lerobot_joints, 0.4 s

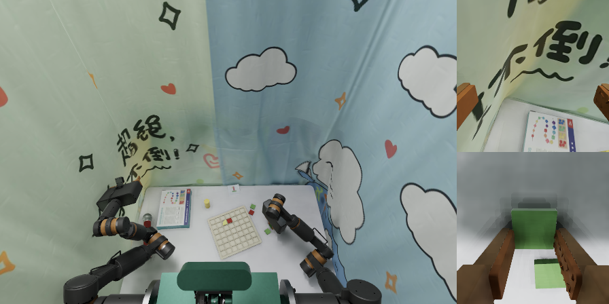R joints 137 -90 44 93 39 -123 -60, 405 -238 17, 0 0 -100, -87 -49 0, 23. L joints -129 -110 123 -152 44 130 -8, 468 399 351, 91 5 -41, 16 -96 22, 72. Camera -71 -40 1174, 64 2 -76, 0 -100 -2
{"right_j1.pos": 137.0, "right_j2.pos": -90.4, "right_j3.pos": 43.7, "right_j4.pos": 93.4, "right_j5.pos": 39.0, "right_j6.pos": -123.3, "right_j7.pos": -59.7, "right_grip.pos": 33, "left_j1.pos": -129.0, "left_j2.pos": -109.7, "left_j3.pos": 122.6, "left_j4.pos": -151.7, "left_j5.pos": 44.4, "left_j6.pos": 129.6, "left_j7.pos": -8.3, "left_grip.pos": 100}

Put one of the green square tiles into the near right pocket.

{"right_j1.pos": 138.2, "right_j2.pos": -91.1, "right_j3.pos": 44.8, "right_j4.pos": 94.4, "right_j5.pos": 40.0, "right_j6.pos": -125.3, "right_j7.pos": -58.8, "right_grip.pos": 25, "left_j1.pos": -129.0, "left_j2.pos": -109.7, "left_j3.pos": 122.6, "left_j4.pos": -151.7, "left_j5.pos": 44.4, "left_j6.pos": 129.6, "left_j7.pos": -8.3, "left_grip.pos": 100}
